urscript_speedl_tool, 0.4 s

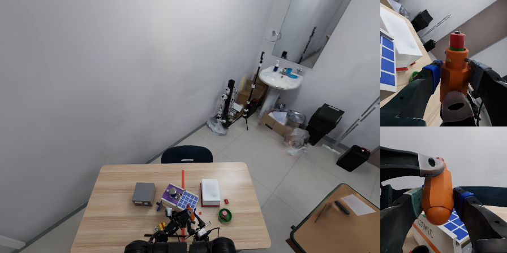R 22 1020 304, -42 -37 83, 88 6 47, 30. L 9 1003 321, 76 -11 65, 31 -81 -49, 30. Camera 1222, 1 71 70, 100 -2 0

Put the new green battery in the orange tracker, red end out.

speedl(in_tool([-0.002, -0.001, 0.000, 0.01, -0.01, -0.01]), a=5) # right
rq_move(255) # right
speedl(in_tool([0.000, 0.000, 0.000, 0.00, 0.00, 0.00]), a=5) # left
rq_move(130) # left
